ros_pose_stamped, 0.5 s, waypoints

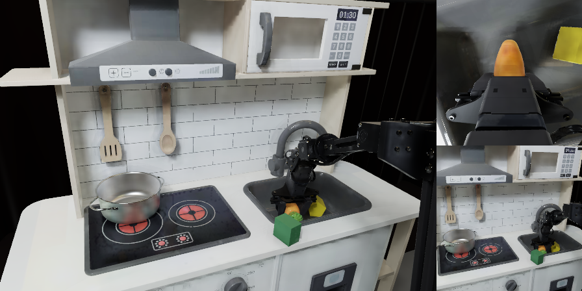R 349 -107 -21, 25 -8 -96, -31 -95 0, 35. Camera -100 287 356, 84 -40 -38, -42 -91 3
pose: {position: {x: 0.3491, y: -0.1073, z: -0.0210}, orientation: {x: 0.979, y: -0.154, z: 0.132, w: 0.020}}
gripper: {position: 0.0346}

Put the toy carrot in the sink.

pose: {position: {x: 0.3490, y: -0.1088, z: -0.0364}, orientation: {x: 0.979, y: -0.158, z: 0.130, w: 0.022}}
gripper: {position: 0.0000}
